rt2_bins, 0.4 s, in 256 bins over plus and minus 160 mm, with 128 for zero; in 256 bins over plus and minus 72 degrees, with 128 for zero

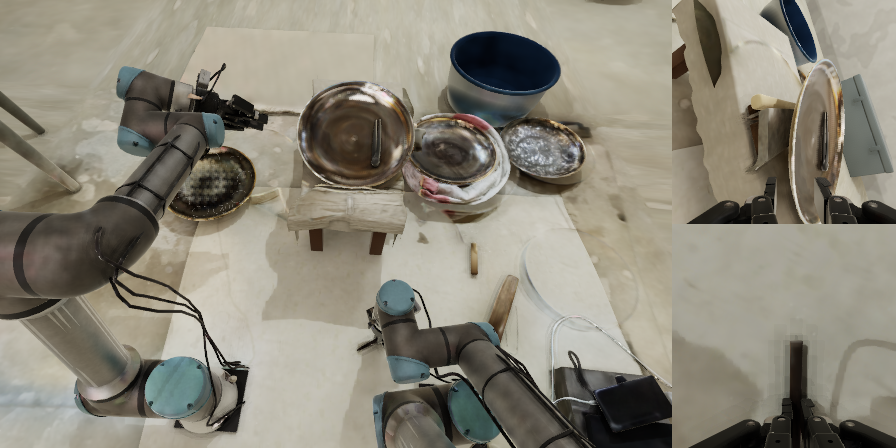R 183 -133 21, 0 0 -100, -86 -52 0, 10. L 619 220 379, 17 -88 -45, -26 -48 84, 34. Camera -99 -19 1018, 55 3 -84, 7 -100 1

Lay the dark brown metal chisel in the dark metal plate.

0 147 136 205 127 125 138 254 128 128 128 128 128 128 156
